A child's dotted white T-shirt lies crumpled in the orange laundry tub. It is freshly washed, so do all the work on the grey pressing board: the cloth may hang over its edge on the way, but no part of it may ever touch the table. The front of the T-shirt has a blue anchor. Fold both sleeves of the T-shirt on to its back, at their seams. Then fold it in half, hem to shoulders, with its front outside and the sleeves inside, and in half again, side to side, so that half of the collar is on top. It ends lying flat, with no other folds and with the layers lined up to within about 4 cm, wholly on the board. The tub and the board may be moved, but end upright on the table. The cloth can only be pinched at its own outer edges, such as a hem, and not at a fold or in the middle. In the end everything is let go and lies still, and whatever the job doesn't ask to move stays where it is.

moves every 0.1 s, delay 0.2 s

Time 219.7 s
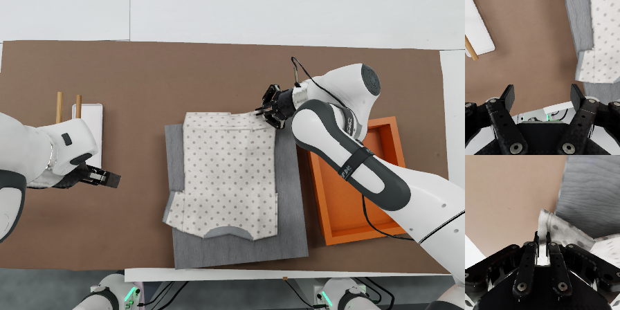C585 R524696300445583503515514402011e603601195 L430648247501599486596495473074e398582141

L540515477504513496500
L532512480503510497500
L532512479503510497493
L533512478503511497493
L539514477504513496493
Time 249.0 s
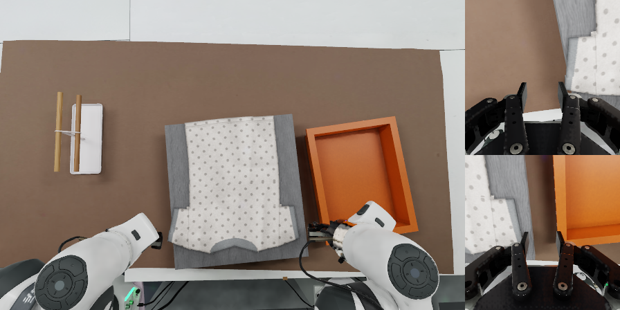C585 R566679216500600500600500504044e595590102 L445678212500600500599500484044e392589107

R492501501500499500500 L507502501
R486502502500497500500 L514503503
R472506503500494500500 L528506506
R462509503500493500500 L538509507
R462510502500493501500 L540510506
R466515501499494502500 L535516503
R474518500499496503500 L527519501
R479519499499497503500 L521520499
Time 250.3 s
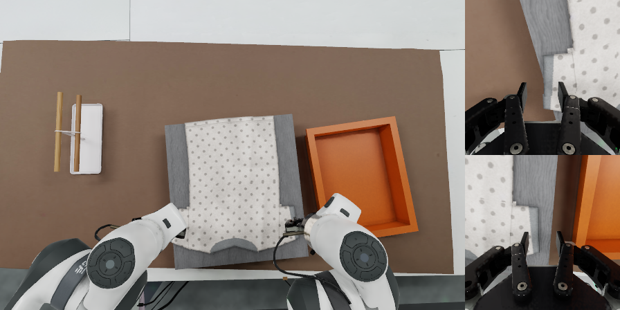C585 R554686218502600499599498514044e594586111 L457687216499600500598501482044e397585119

R492514494 L506512494
R493514493 L505513493
R493511493 L504511493
R492508493 L504509492
R492506493 L504507493
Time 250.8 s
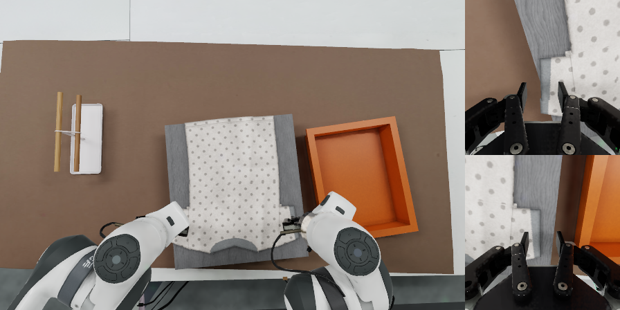C585 R554689219502600499599498515044e594585113 L458689217499600499598501482044e398584121

R492505493 L504506493
R492505493 L503505493
R493505493 L503505492
R494504494 L503505493
R497502496 L503503494
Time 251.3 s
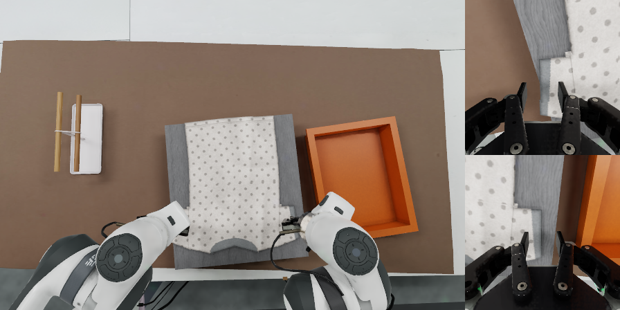C585 R553690218501600499599499515044e594585114 L458690217499600500598501483044e398584122

R499500498 L501500496
L500498497
R502498500 L499497499
R502498500 L498497499
R502498500 L498497499
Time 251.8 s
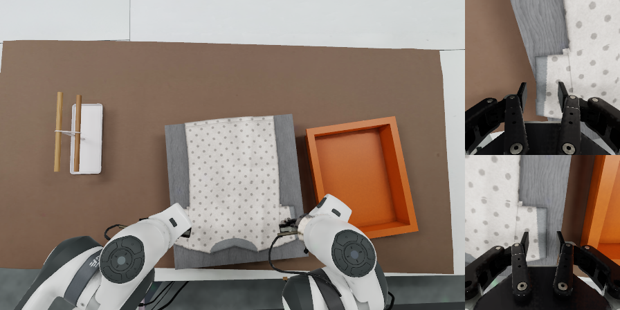C585 R551691217500600499599501515044e595585113 L460692215500600499599500484044e398584121

R502498500 L498497499
R502498500 L498498499
R502498500 L498499499
R502499500
hold
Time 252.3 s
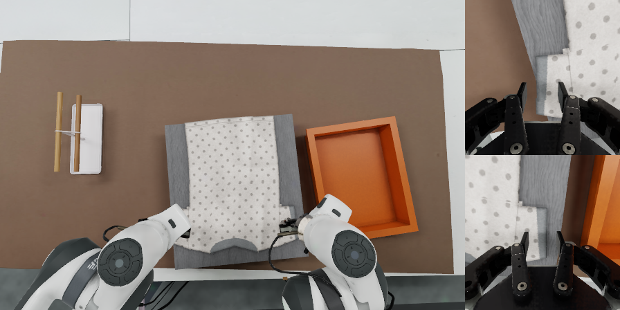C585 R551691217500600499599500515044e595585113 L459691215500600500599500484044e397584120

hold
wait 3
R500506500 L501507500
R500511500 L501512500
R500515500 L501515500
R499513501 L502514502
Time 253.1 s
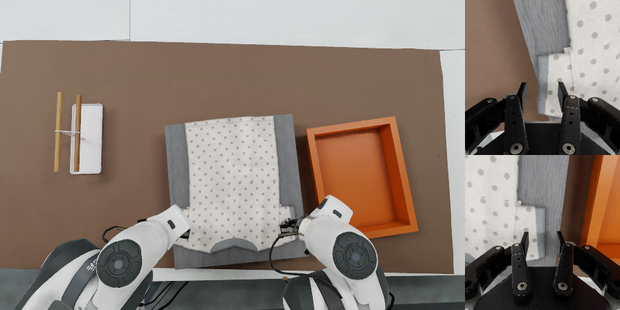C585 R552692217500600499599500514044e595586112 L459691214500600500599500484044e397585120

R497513501 L503514503
R495513501 L505514503
R494514501 L506515504
R494515501 L506516504
R494516501 L506516504
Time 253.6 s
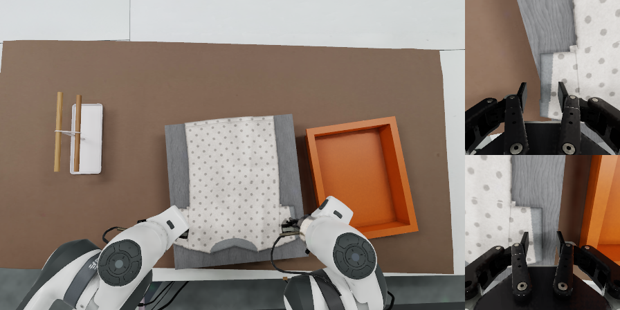C585 R553695217500600501599500513044e595586113 L457695214500600500599500484044e397584120

R493514502 L506514504
R493512502 L507511503
R492509502 L507509503
R493508502498499500460 L507507504500501500460
R493507502499499500460 L506506504500501500460
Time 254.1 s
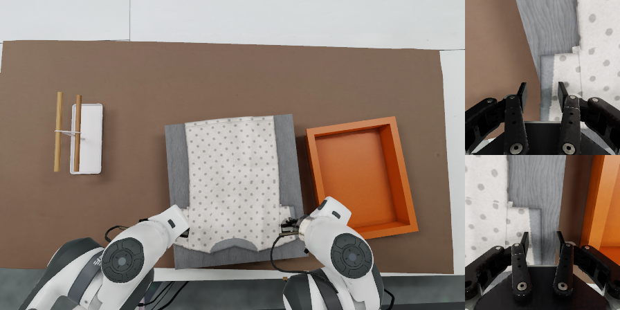C585 R554697217500600501599500514044e594585113 L457697214500600500599500484044e398584121

R493507502499499500460 L506506504500501500460
R494506501498499500475 L506506504500501500473
R496506501498500500486 L505506503499501500488
R496506501498500500486 L504505503499500500488
R496506501498500500487 L504504503499500500488
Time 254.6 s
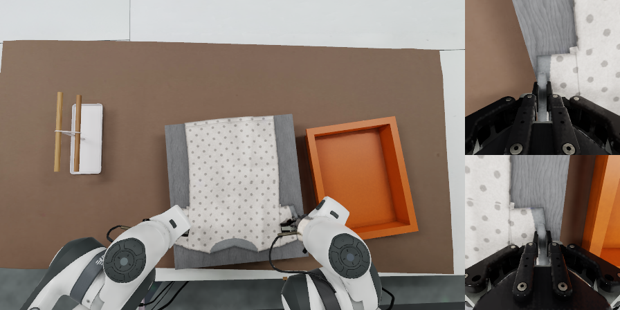C585 R553697217500600501599500514013e594585114 L458698214500600501599500484012e398584122

R497506501 L504504503
R497506501 L503504503
R497506501 L503504503
R497506501 L503504503
R497506501 L503504503
R497506501 L503504502
R497506501 L503504502
R497506501 L503504502
R497506501 L503504502
R497506501 L503504502
R497506501 L503504502
R497506501 L503504502
R495500502 L505498502
R493494502 L507492502
R487480502 L513478503
R481466502 L518464503
R472454501 L527452501
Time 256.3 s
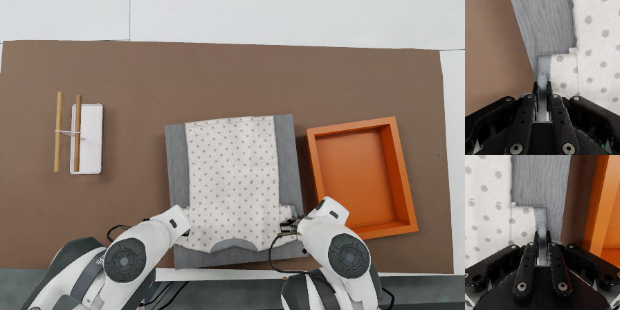C585 R552697217500600502599500514012e594585114 L459697215500600501599500483012e398584122

R465446501 L535444500
R460453500 L541451499
R458463500 L545462498
R467477499499500497490 L535476499
R470494500498500497490 L532493500498499502490
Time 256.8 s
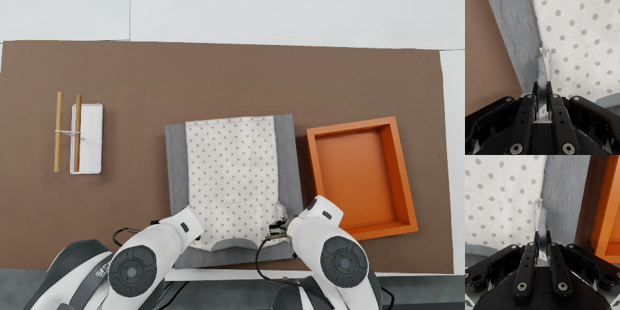C585 R539681218497600501599502514012e594585114 L471681215502600502598499483012e399584123

R474505502498500497490 L528504502497499502490
R481508503498500497490 L520506503498499503490
R486510506498500497490 L515508505
R491511507 L510508508
R495507508500500498532 L506505508501500502532
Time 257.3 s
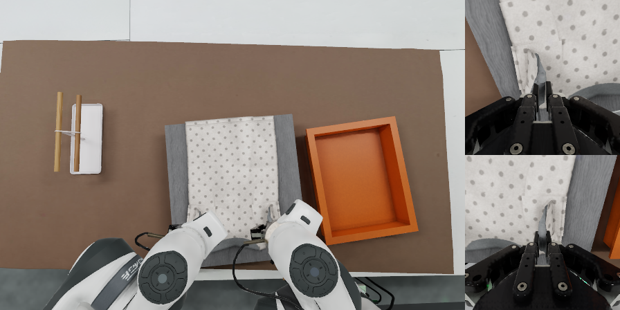C585 R529682216498600500599502514012e593584118 L481682213502600499599498483012e402583128

R498503508501500498532 L503500508501500502532
R500501507501500498532 L501498508501499502532
R501500507501500497520 L499497507501499502522
R501499506501500497507 L499496507502499502509
R502499506 L499495507
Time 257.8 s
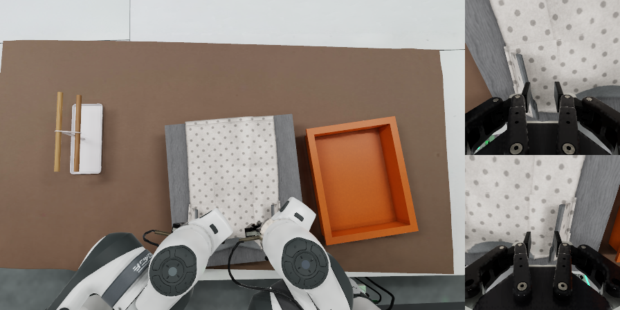C585 R528684216498600499599503514044e592583121 L483685213502600499598498483044e403583131

R501498506 L500495507
R500499505 L500497505
R500499503 L499499502
hold
L498500499
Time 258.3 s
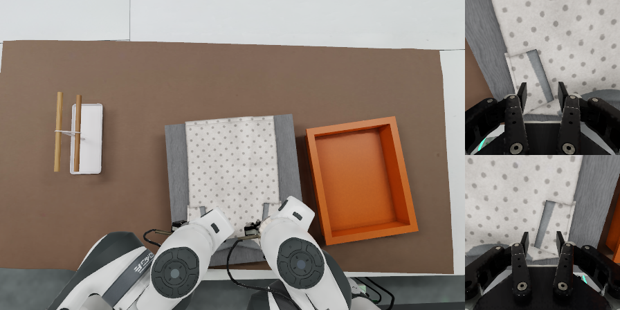C585 R528684218500600500599500514044e592583122 L483683215501600501599500483044e403583131

L498500499
R501487499 L498487499
R501474499 L498474499
R502475498 L498475500
R504481498 L497481500
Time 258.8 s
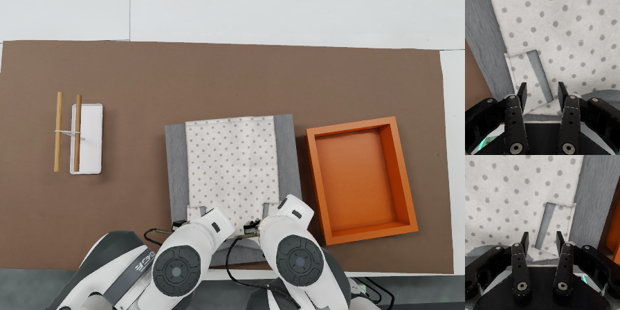C585 R527682218500600500599500515044e592583123 L484682215500600500599500483044e403583132

R506489497 L494489500
R508494496 L493494499
R508495496 L493496498
R508495496 L493496498
R507495496 L493496498
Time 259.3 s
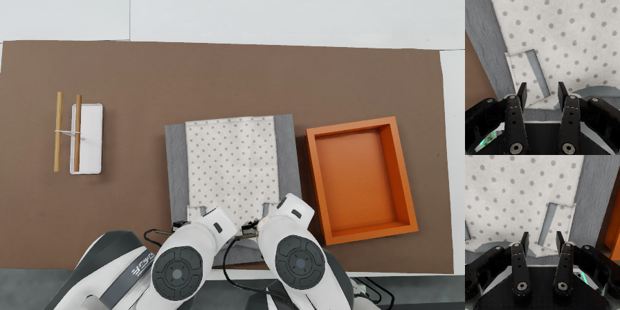C585 R526679219500600499599500515044e592583123 L485678215500600500599500483044e403583132

R505495497 L494496498
R503497497 L495498498
R501500497 L497500498
R500502497 L498502499
R500503498 L498504499
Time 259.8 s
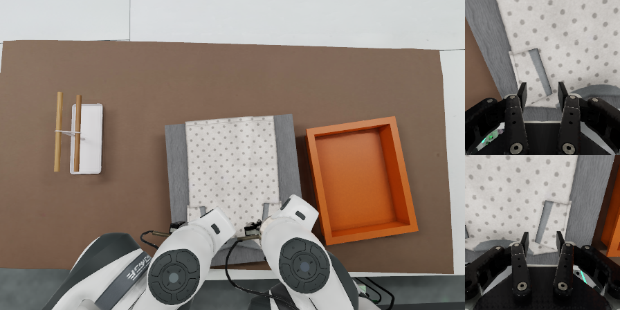C585 R528676218501600500599499514044e592583121 L483676215500600501599500484044e403583130

R499503498 L499503500
R499502499 L501502500
R498501500 L502501501
R498501501 L502500501
R498500501 L502500501
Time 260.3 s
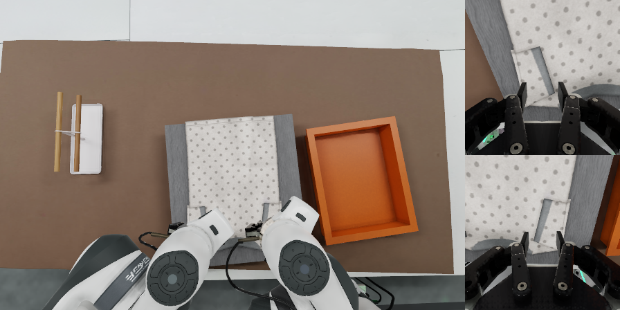C585 R529677217501600500599499514044e593584120 L482677215499600500599501484044e402583130

R498500501 L502500501
R498501501 L502500501
R498501501 L502500501
R498501501
hold
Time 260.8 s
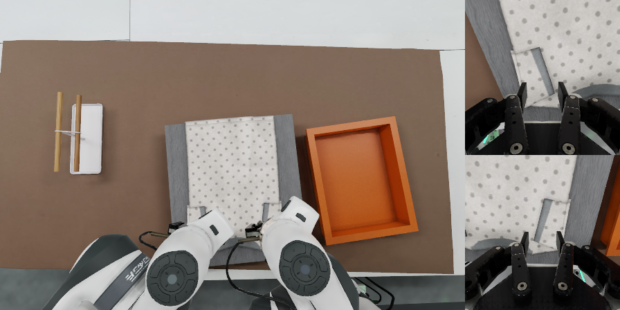C585 R529677218501600500599499514044e593583120 L482677215499600501599501483044e402583130

hold
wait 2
R506499500 L493499499
R513497501 L486497498
R521494507499497501500 L472493498
R526492512500494500500 L460489496
